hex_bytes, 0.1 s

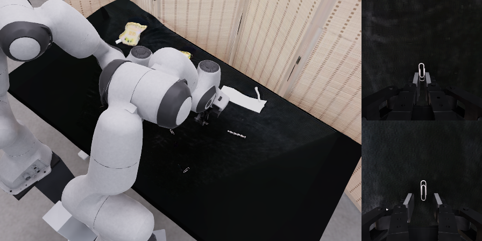R 96 1110 713, 0 100 -1, -53 -1 -85, 27. L -136 1102 768, 1 100 -2, -61 -1 -79, 7. Camera 1130, 0 84 54, 100 0 0

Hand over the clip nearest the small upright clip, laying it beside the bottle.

800800800800800800AF7800800800800800800FFF
